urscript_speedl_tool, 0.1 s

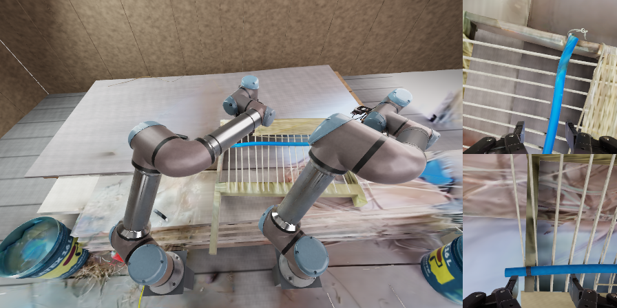R 650 753 725, 0 96 29, -100 0 1, 65. L 79 758 780, 4 100 5, -18 -5 98, 54. Camera 1049, -2 78 63, 100 3 0

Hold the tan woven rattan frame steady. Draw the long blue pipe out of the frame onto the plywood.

speedl(in_tool([-0.017, -0.054, 0.134, 0.00, 0.02, 0.02]), a=5) # right
rq_move(64) # right
speedl(in_tool([-0.105, 0.075, 0.137, 0.07, 0.06, 0.20]), a=5) # left
rq_move(96) # left
